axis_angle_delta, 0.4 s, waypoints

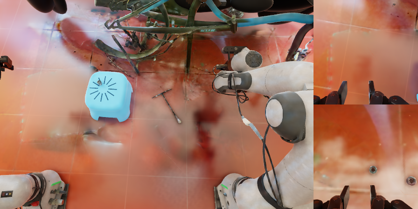R 652 -465 72, 42 0 -91, 2 -100 1, 35. L 489 578 333, 21 3 -98, 14 -99 0, 36. Camera 85 -87 1034, 33 1 -94, 2 -100 -1

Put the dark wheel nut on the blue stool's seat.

right position: 2.2 -2.4 -0.3; rotation: 0.07 -0.13 -0.99 2.1; gripper: 4.0
